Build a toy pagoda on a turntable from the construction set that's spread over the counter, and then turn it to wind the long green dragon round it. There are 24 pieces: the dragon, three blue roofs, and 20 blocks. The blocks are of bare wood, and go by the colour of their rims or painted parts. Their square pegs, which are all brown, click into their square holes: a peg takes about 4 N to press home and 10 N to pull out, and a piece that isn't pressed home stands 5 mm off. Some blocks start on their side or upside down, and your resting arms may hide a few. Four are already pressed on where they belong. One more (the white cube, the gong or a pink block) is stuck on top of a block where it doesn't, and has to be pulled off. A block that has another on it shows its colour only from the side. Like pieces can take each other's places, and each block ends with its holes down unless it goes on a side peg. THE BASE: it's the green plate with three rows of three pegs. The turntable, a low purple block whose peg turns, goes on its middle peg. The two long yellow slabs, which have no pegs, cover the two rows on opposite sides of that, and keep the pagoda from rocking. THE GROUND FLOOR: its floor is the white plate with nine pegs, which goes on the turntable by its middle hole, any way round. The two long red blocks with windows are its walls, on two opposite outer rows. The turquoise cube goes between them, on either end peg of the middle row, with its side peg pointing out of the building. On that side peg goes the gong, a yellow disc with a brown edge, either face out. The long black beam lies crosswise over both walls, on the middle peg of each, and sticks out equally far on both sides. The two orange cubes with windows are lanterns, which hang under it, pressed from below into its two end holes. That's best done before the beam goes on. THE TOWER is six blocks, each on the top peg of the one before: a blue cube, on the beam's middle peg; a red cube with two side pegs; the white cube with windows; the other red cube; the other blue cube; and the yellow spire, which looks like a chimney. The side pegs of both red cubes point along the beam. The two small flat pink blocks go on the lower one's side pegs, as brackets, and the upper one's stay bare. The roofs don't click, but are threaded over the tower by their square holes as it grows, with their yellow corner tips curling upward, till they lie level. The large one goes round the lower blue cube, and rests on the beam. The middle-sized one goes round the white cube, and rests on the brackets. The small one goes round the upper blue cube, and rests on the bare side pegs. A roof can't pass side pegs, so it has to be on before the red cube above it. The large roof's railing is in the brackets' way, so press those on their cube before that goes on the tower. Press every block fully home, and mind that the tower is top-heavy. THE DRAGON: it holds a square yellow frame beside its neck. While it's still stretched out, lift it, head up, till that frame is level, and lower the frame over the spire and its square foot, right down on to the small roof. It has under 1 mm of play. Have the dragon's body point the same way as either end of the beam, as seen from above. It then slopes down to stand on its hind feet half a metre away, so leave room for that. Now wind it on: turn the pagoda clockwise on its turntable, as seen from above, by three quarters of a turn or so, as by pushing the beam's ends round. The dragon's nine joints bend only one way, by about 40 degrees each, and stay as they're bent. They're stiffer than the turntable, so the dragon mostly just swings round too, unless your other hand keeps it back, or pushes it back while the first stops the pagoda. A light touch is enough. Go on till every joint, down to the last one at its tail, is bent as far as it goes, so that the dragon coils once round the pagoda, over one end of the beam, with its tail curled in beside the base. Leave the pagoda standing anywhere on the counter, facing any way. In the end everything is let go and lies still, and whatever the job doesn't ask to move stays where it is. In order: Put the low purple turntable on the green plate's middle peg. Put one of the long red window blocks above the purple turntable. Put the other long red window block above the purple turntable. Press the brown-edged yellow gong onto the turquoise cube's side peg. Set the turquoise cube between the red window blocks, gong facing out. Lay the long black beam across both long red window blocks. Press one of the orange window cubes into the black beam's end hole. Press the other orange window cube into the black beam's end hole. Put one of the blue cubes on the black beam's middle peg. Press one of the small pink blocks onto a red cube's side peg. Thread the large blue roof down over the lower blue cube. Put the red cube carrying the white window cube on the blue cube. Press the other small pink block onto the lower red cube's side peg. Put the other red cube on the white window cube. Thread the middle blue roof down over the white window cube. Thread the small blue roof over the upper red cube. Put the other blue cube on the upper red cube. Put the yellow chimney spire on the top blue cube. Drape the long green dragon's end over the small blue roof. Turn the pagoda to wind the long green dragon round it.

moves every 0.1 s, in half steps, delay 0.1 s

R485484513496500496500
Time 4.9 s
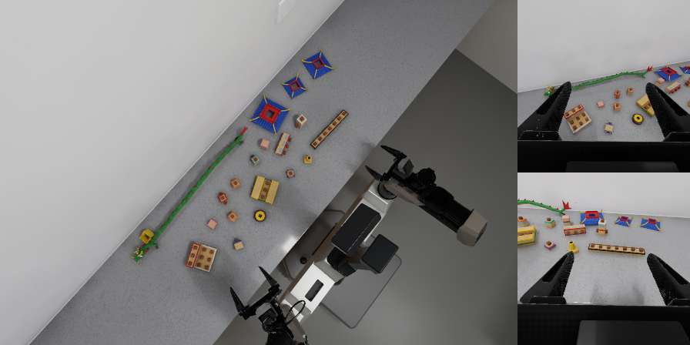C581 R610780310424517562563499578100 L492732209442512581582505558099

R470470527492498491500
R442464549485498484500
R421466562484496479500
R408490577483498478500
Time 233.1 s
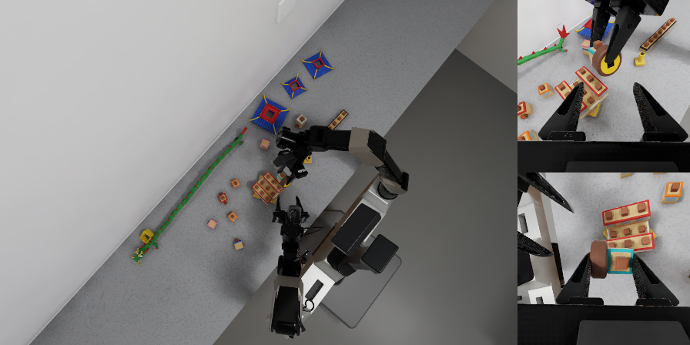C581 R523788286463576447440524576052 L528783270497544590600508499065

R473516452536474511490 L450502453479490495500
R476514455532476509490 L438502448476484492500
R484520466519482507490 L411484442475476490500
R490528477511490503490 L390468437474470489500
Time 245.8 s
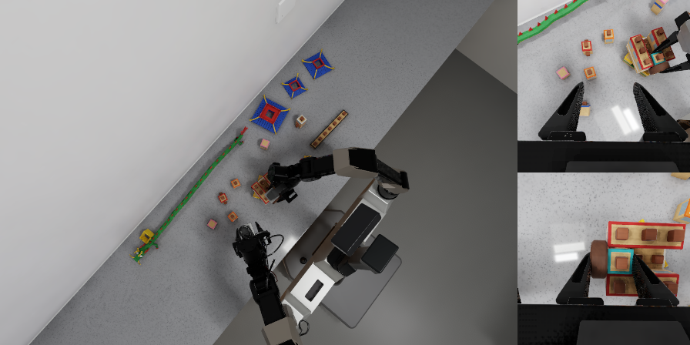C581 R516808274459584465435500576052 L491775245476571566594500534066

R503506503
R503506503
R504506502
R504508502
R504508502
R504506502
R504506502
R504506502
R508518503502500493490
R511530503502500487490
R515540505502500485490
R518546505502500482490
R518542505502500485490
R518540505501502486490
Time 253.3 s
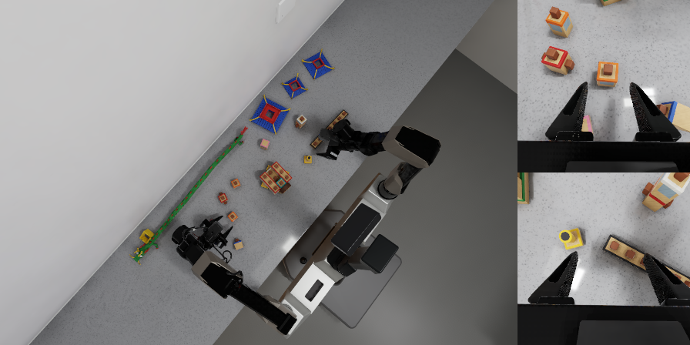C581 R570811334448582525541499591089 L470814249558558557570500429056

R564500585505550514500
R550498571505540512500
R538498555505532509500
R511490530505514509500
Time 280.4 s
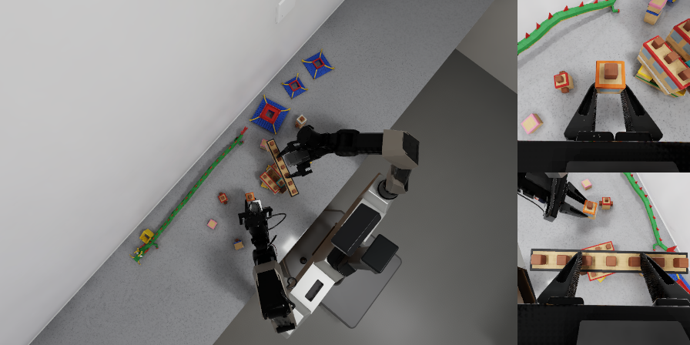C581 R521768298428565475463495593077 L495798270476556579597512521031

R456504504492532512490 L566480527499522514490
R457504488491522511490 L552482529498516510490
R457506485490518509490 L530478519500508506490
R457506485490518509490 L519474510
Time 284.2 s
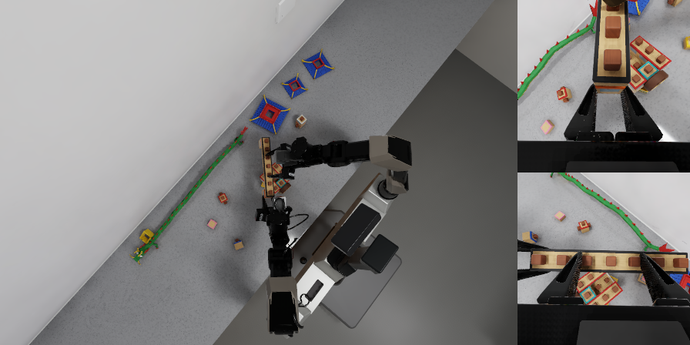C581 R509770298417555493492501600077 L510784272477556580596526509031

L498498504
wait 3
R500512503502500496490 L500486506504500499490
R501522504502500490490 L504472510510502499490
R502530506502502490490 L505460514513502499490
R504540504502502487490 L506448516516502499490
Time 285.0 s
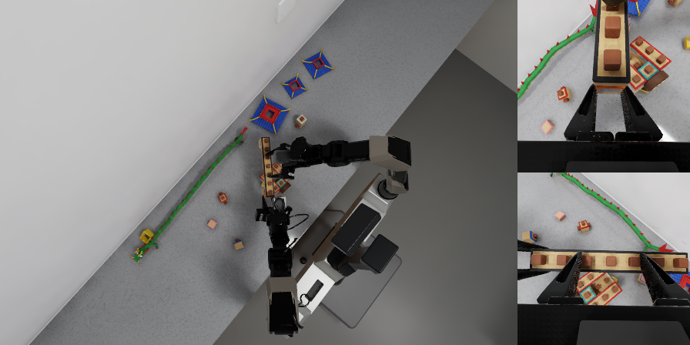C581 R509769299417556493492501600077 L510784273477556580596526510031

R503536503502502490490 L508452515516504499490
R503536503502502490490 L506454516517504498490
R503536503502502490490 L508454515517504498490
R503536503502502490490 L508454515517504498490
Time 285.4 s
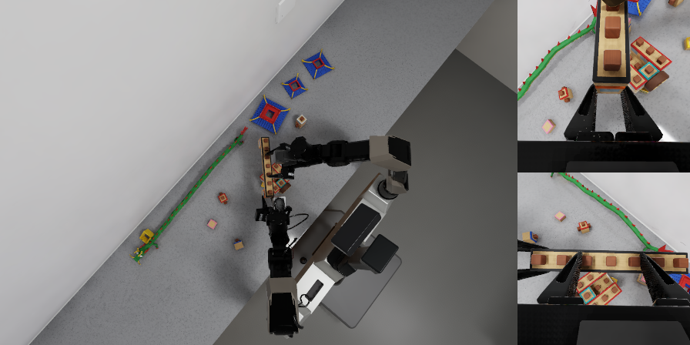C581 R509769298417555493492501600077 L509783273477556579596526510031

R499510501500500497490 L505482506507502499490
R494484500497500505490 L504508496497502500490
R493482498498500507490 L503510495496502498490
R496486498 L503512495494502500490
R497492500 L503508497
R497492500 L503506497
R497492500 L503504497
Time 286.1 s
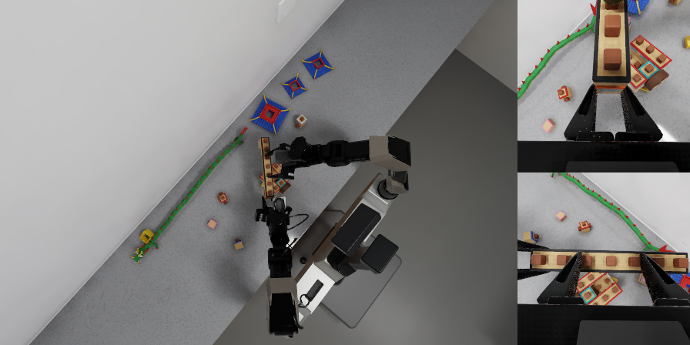C581 R509769298417555492491501600077 L509784272477557579596526509031

R497492500 L501504499
R497492500
R497492500 L501504499
R497492503 L501504499
R497492503
R499492501
R497492500
R497492500
R497492500
R497492503
R498502504500502500490 L502486506506500500490
R500510506502502496490 L504472510513500499490
R500520506502502493490 L506460513516502499490
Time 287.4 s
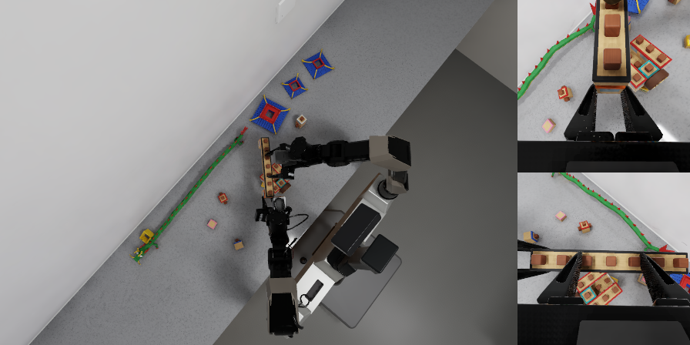C581 R509769298417556493492501600077 L509783272477557579596526509031

R501528504502500490490 L508452515518502500490
R501528504502500490490 L506458513516502499490
R501528504500502492490 L508462512514502498490
R500528506500502492490 L508464512513502499490
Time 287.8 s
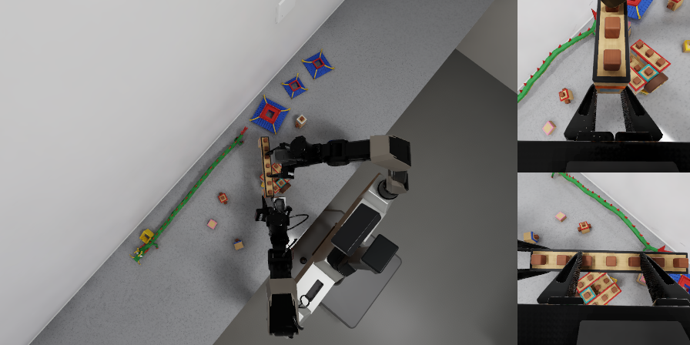C581 R508768298417556493491501600077 L509782273477555581596526510031

R500528506502502493490 L508464512513502499490
R496502504499502501490 L506490500503502500490
R493474501498500510490 L503516492492500500490
R491472502498500510490 L503518492492500500490
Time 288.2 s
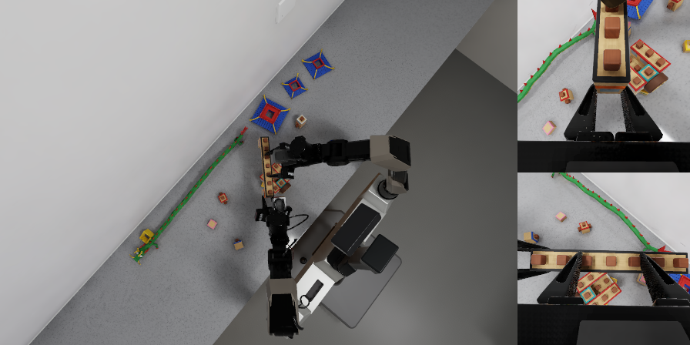C581 R508768298417556492491501600077 L509783272477556580596526510031

R494476502498502510490 L502514493
R494478502500502508490 L503510497
R494480502498502507490 L504510496
R494480502498500507490 L504510496
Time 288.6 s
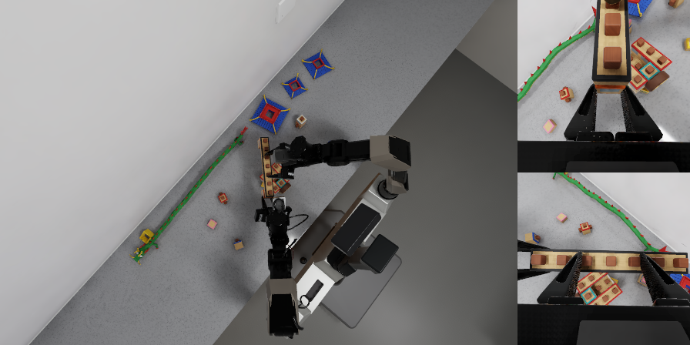C581 R508768298417555492491501600077 L509783272476556580596527510031

R494480502498500507490 L504508496
R496482504500502506490 L506508498
R498488504 L501504499
hold
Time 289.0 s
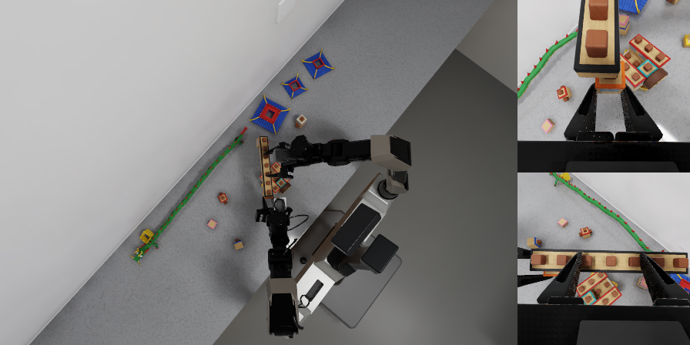C581 R507765298415552492492502600077 L510784272478557579596526508031

hold
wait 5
L496496501
L491492502
L487490503500500503490
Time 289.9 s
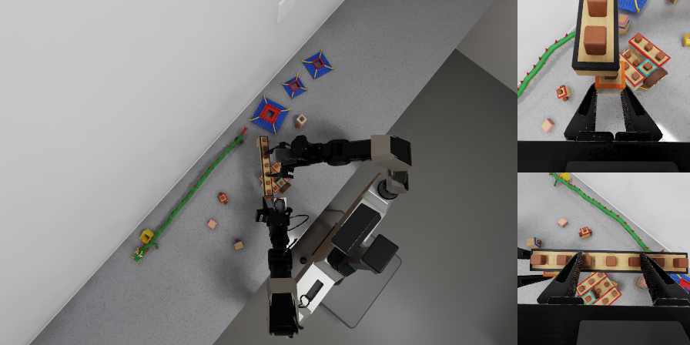C581 R507765298415553492492502600077 L510784271478558579596526508031

L486488505
L486486505503500503490
L486486505
L489488502
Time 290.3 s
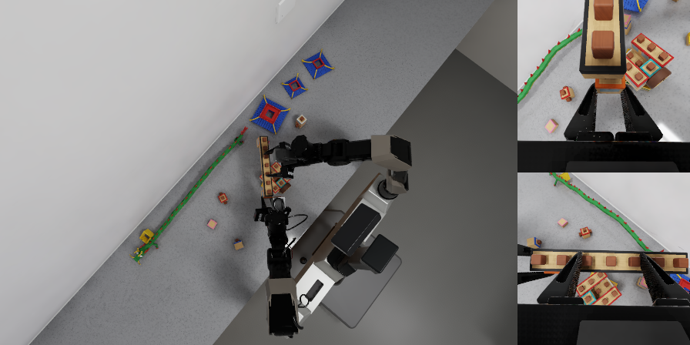C581 R507765298415553492492502600077 L508783272477557579596528507031

L491492502
L496494501
L496494501
L496496501
L496496501
L496494501
L496496501
L496496501
L496496501
L496496501
L496496501
L496496501
L497496500
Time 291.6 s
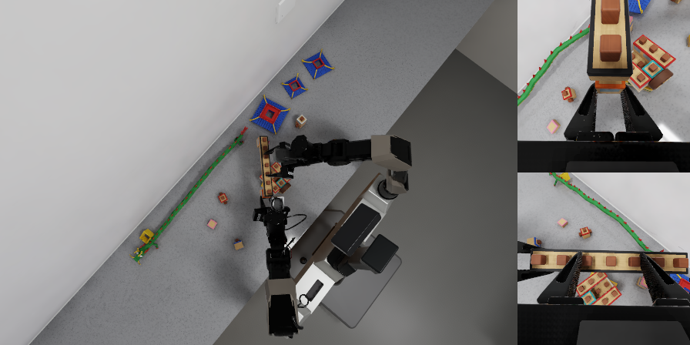C581 R507765298415553492492502600077 L508783272477557579596528508031

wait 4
L499492501503500500490
L500486503504498499490
L500484503
L500484503
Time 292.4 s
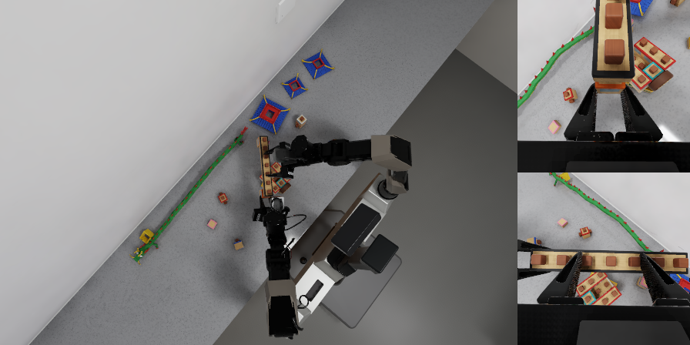C581 R507765298415553492492502600077 L507780273477555580596528508031

L506490500
L510490502
L505492506
L502492509
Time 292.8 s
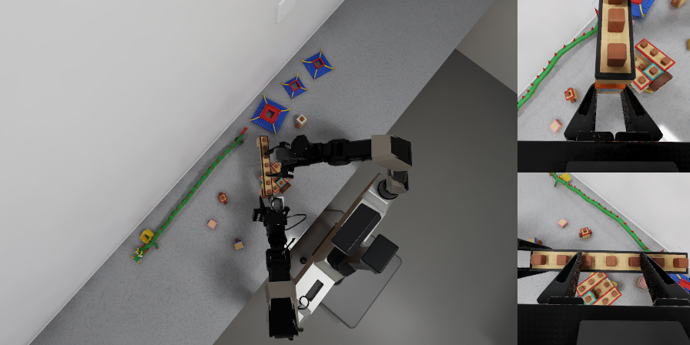C581 R507765298415552492492502600077 L507780272476556579596528509031

L500492506
L496494501
L500494497
L503496495
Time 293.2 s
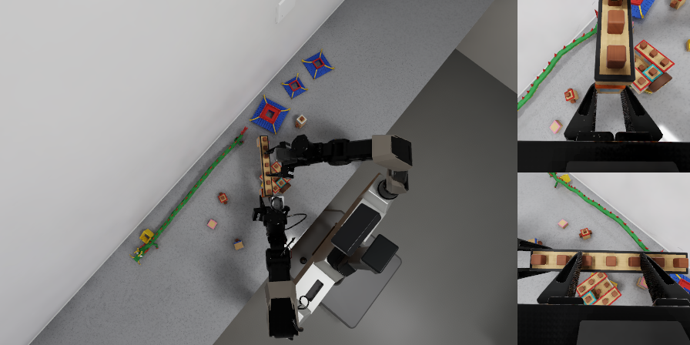C581 R507764299415552492492502600077 L507779272476556579596528509031

L504496499
L504494504
L502496506
L502496506
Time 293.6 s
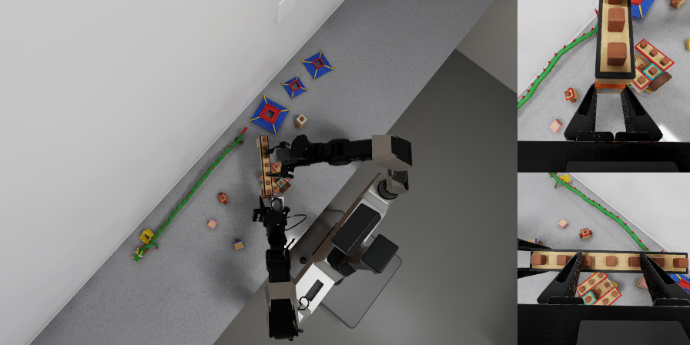C581 R507764299415552492492502600077 L507779272476556579596528509031

L503496503
L503496503
L503496503
L503496503
L503496503
L503496503
L503496503
L503496503
L503496503
L503496503
L501496501
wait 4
L503496503500502500490
L503496503499504499490
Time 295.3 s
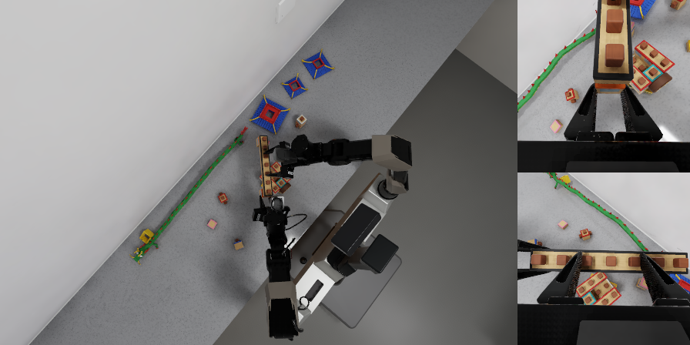C581 R507764299415552493492502600077 L507778273476555580596528509031

L504502502
R501496499 L505504503
R501496499 L500502503
R500496497 L496502504
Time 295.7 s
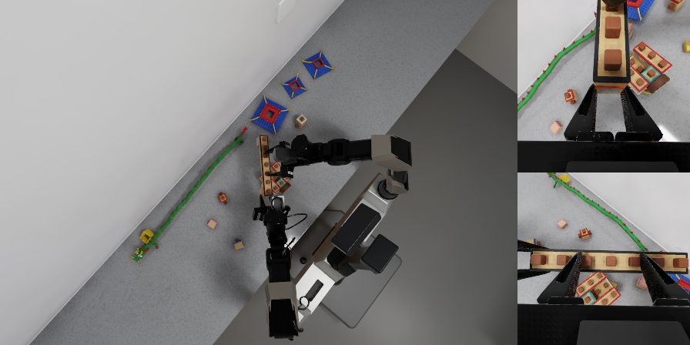C581 R507764299415552493492502600077 L508778273477556580596528508031

R499496499 L496502498
L496502493
L500504492
L503504492
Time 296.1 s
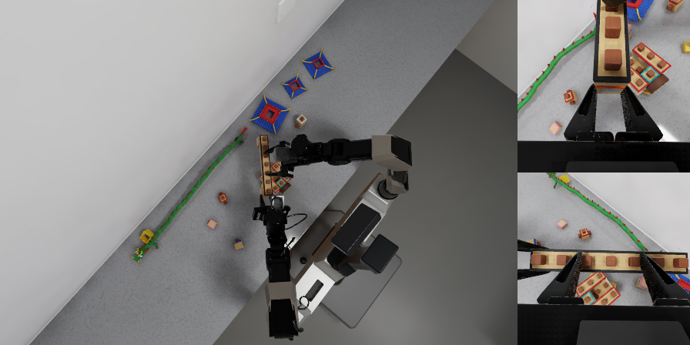C581 R507764299415552492492502600077 L508778273478556580596527508031

L500504497
L499504501
L499504501
L499504499
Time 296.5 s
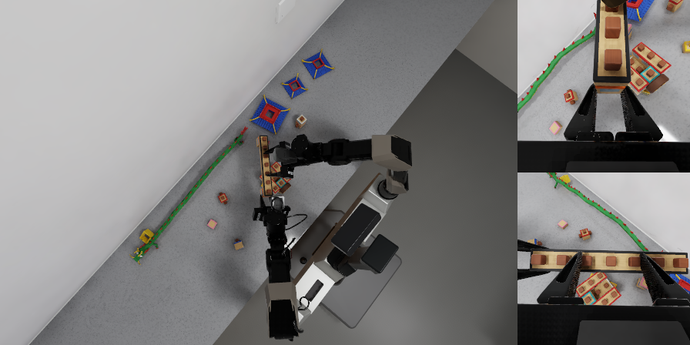C581 R507764299415552492492502600077 L508778273478556580596527508031

L499504499
L499504499
L499504499
L499504499
L499504499
L499504499
L499504499
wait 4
R504520502502500496490 L502484506505502503490
R507540502502500490490 L505464512513502502490
R510554502504500486490 L506448516518500502490
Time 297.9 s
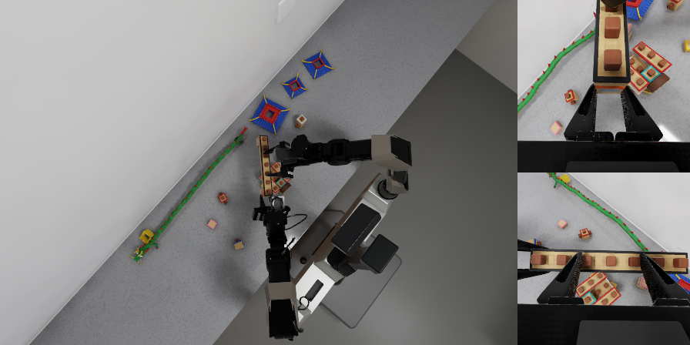C581 R507765299415552493492502600077 L508778273477556580596528507031

R513568502505500482490 L507432520524500503490
R513564502502500482490 L506436519525502501490
R513562502502500482490 L507436520530504500490
R513562502502500482490 L506438519520502501490
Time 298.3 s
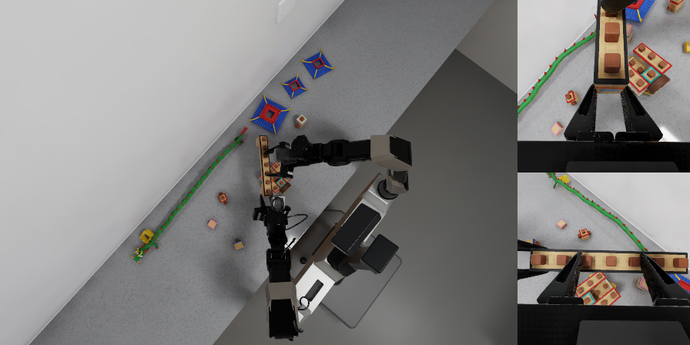C581 R507766299414551493492501600077 L508778273477554581596528508031

R511560503502500482490 L505436514508498500490
R511558503502500482490 L505436517516500499490
R511560503504500480490 L506438522527502500490
R506524498502500493490 L501476507514500501490
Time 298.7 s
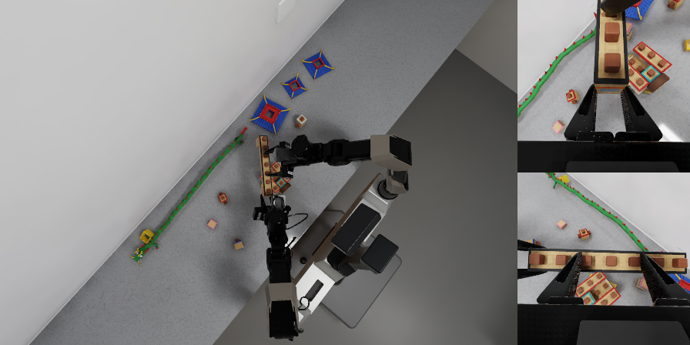C581 R507766299414551493492501600077 L508777273477556580596529507031

R500488494498498504490 L496508493496498501490
R500486494497500505490 L496508493
R500484497 L496508493496498501490
R501488499 L498508494
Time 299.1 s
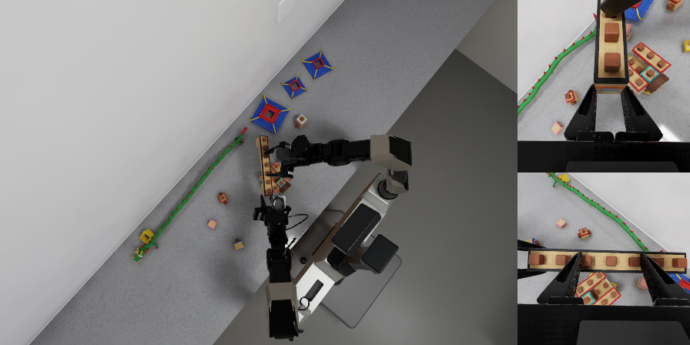C581 R507766299414551493492502600077 L508778273477556580596529507031

R500488500 L497504497
R500490500 L497504497
R501492499 L497504497
R503492500 L497504497
R503492500 L497504497
R501490501 L497504497
R500490500 L497506497
R501492499 L497506497
R501492499 L497504497
R503492500 L497504497
R501492501 L497504497
R501490501 L497504497
R501496499 L499502499
R501502499 L500500500500500500490
L500500500500500500515
R500494500 L501500499500500500515
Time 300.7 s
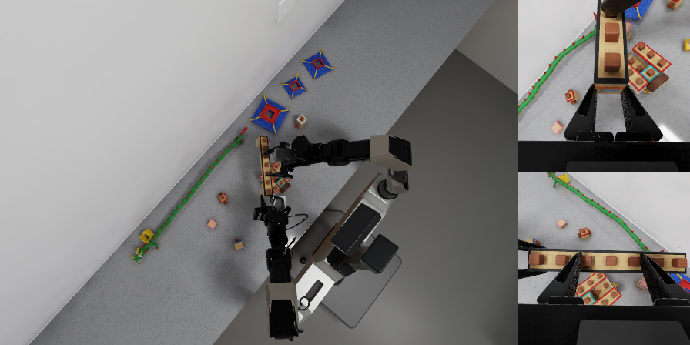C581 R507767299414551492492502600077 L508778273477556579595529507032

R500492500 L500500500500500500513
R500492500
R500490500
R500488500
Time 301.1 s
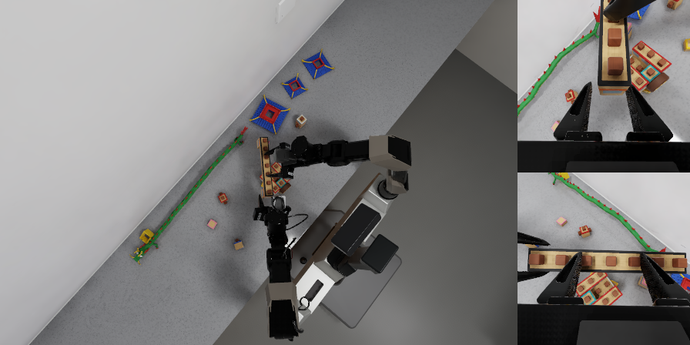C581 R508768299415552492492502600077 L508778273477556579595529507045

R500488500
R500488500 L505488482
R500488500 L511476464
R500488500 L516460449
R500488500 L518454442
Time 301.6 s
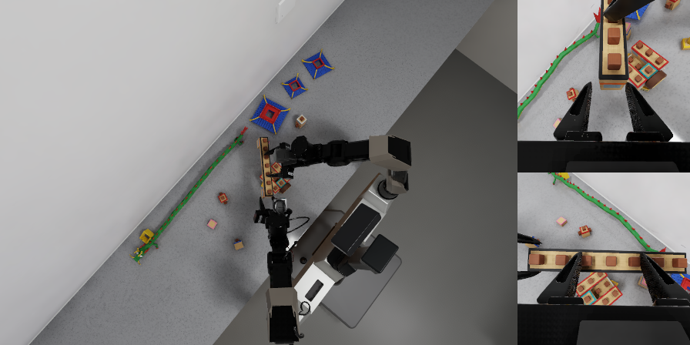C581 R508768299415552492492502600077 L510775268477557579595529506045

R500490500 L512466462
R500490500 L507482483
R500494500 L503498495
R500496500 L502504496
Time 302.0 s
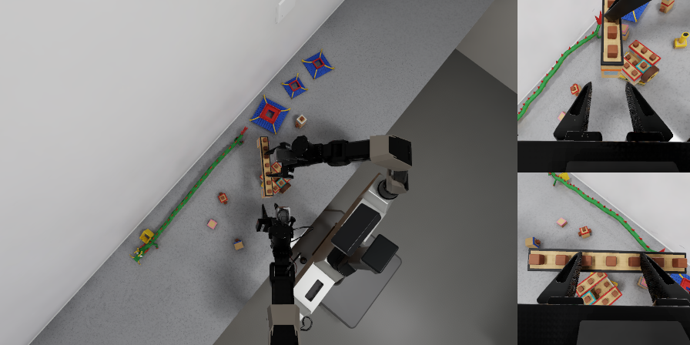C581 R508767299415552492492502600077 L511770264477555580595529507045

R499496501 L502504496
R500496500 L502504496
R500496500 L502504496
L500504497
L500504497
hold
L501504499
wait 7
R503510500500510494490 L487502488
R507520499498520491490 L472506474
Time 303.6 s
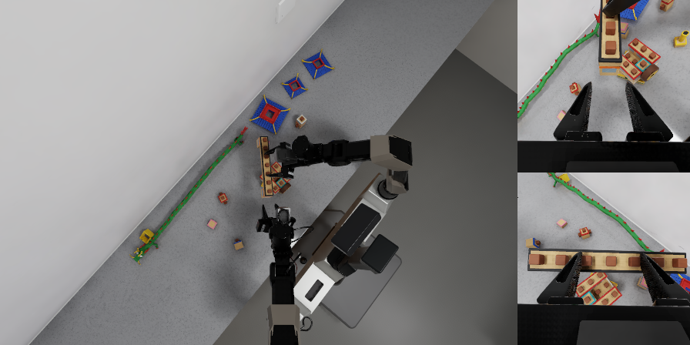C581 R508767300415552496496502600077 L511771263478556580596529506045

R512534489497530487490 L459504466
R515542487495538486490 L454500466
R517550483495542483490 L454500466
R518556481497542481490 L452500465
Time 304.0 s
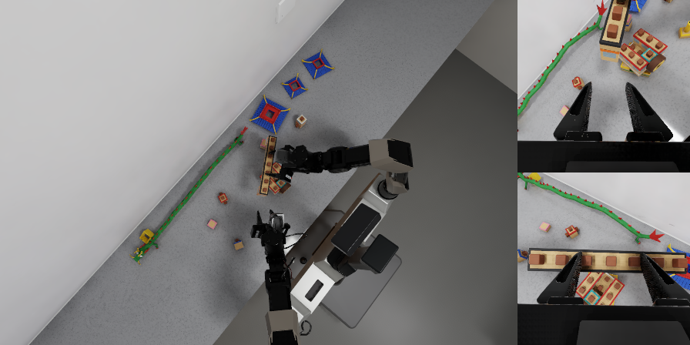C581 R510772300420558518525505597077 L505773257479557580596528505045

R517562480496542480490 L450502462
R517558483496544480490 L444502458
R515552484497544481490 L440504454
R515550484497542481490 L438504451501494501500
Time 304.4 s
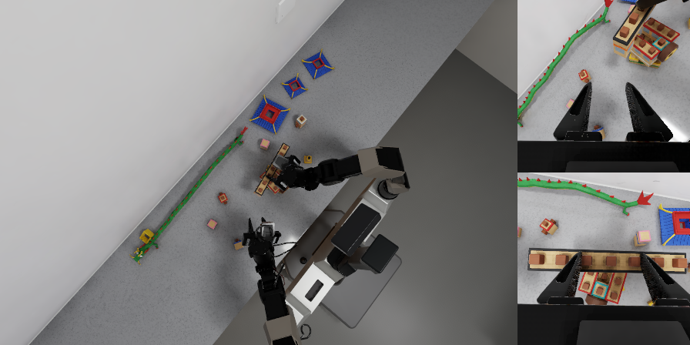C581 R514783299439568540557503582077 L497774250480557580596528504045

R512546484498536483490 L455500468501494501500
R511542488498532483490 L473496484501494501500
R506540489498520489490 L490496495
R502540490500510494490 L496496498
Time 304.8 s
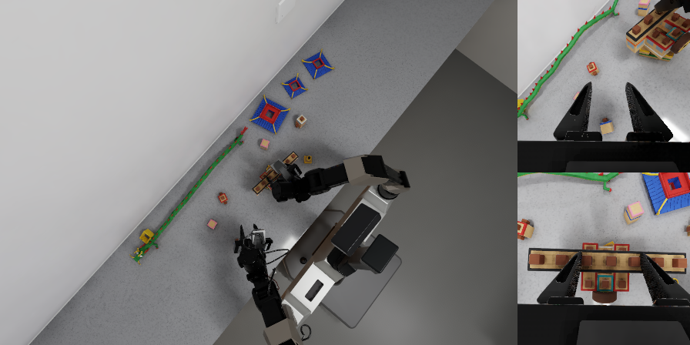C581 R517792297456574551575499566077 L492775245478556579596528507045

R502536493 L497496500
R502532493 L497498500
R503522495 L497498500
R504512496 L497496500
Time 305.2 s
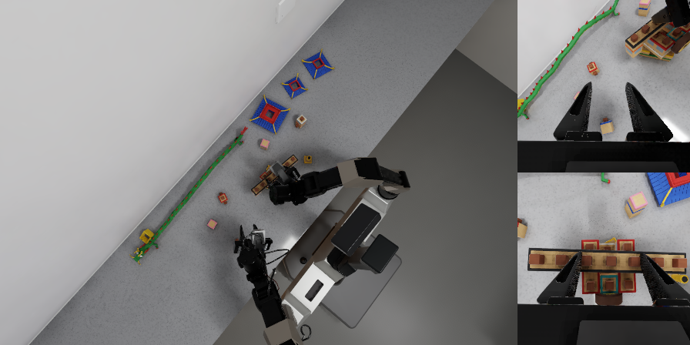C581 R517796296458574552576499565077 L492775245478556580596528507045

R503504497 L497498500
R502502496
L497498500
hold
L497496500
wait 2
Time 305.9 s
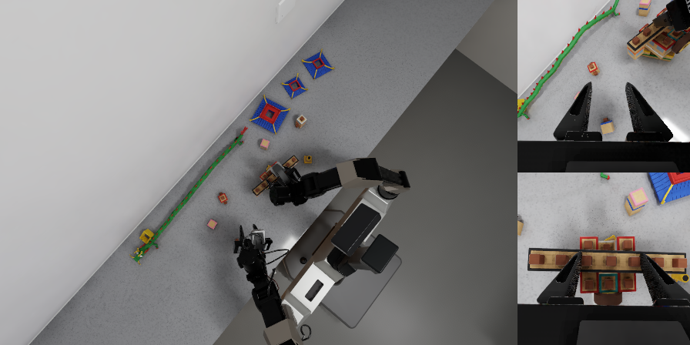C581 R517797296458574552576498565077 L492775245478556580596528507045

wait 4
R504500499497494497490
R509498498496490493490
R507496502496494496490
R504496504
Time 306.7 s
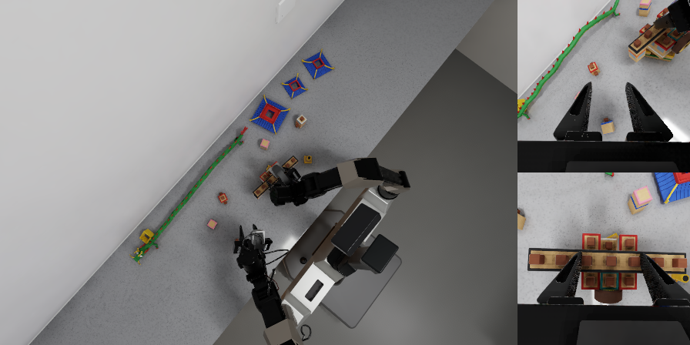C581 R517796295457576549573498568077 L491775245478556580596528507045

R503500503
hold
hold
hold
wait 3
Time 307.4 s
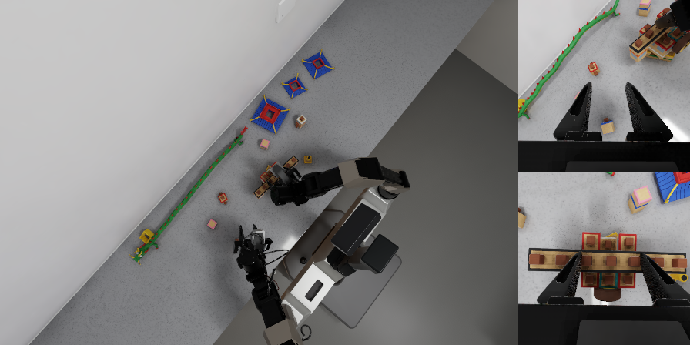C581 R518796295457576548573498568077 L491775245478556580596528507045

hold
hold
R501500504
R502502506
R501502504
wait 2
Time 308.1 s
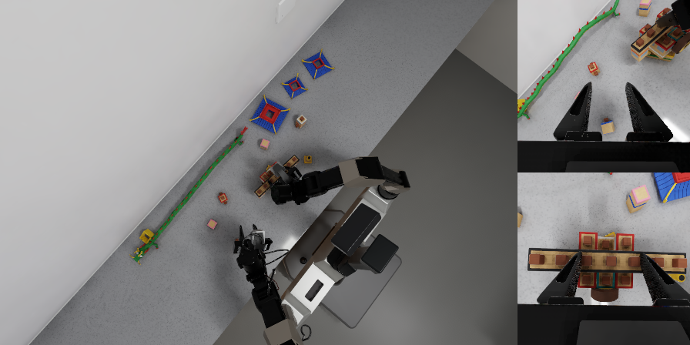C581 R518796295458577549573497568077 L491775245478556580596528507045

hold
R499502499
R499506499
R499510499
R500512497499500499490
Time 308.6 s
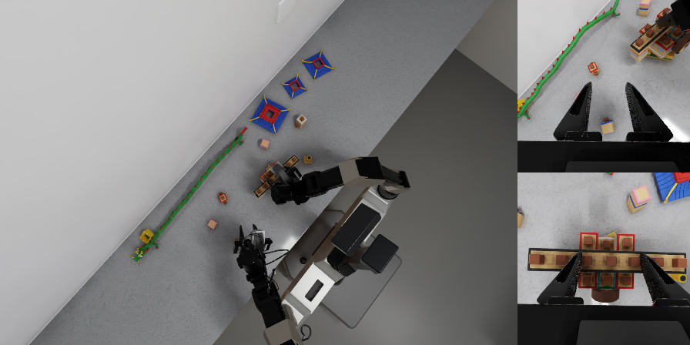C581 R518797295457576548573498568077 L491775245478556580596528507045

R499512496
R496510496
R501508499
R506510500
R503508500
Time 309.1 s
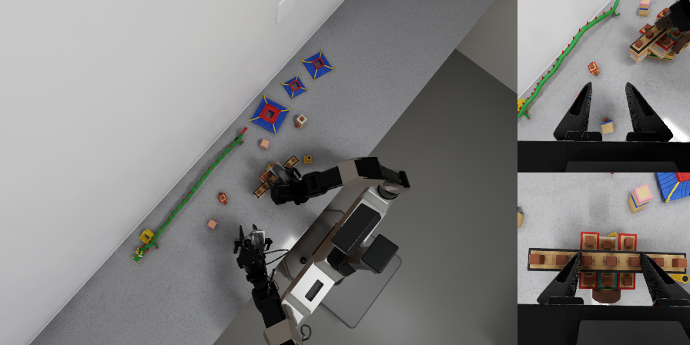C581 R518797295457576548573498568077 L491775245478556580596528507045

R501506499
R501506499
R501506499
R501506499
R501504499
R501504499
R501504499
R501506499
R501506499
R501506499
R501506499
R501504499
R501504499
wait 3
R504502496
R506504495
R503504497
